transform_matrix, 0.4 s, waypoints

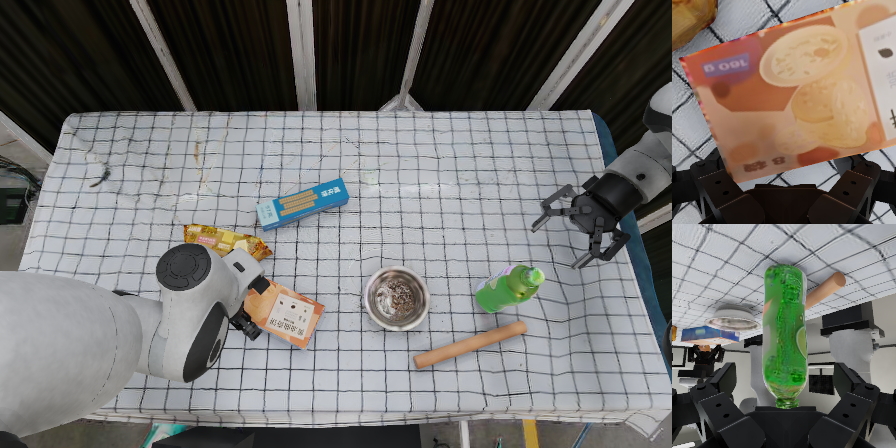R 495 -379 158, -66 61 -43, -68 -73 0, 85. L 319 209 23, -5 1 -100, -57 -82 2, 85. Camera 223 2 852, 36 3 -93, 12 -99 1
right matrix: 0.319 -0.679 -0.661 0.495 -0.296 -0.734 0.611 -0.379 -0.901 0.001 -0.435 0.158; gripper: 0.085
left matrix: 0.820 -0.570 -0.045 0.319 -0.570 -0.821 0.006 0.209 -0.040 0.021 -0.999 0.023; gripper: 0.085

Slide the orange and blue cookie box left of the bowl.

right matrix: 0.316 -0.680 -0.662 0.495 -0.288 -0.733 0.616 -0.379 -0.904 -0.004 -0.427 0.158
left matrix: 0.822 -0.568 -0.045 0.313 -0.569 -0.823 0.005 0.214 -0.039 0.022 -0.999 0.036
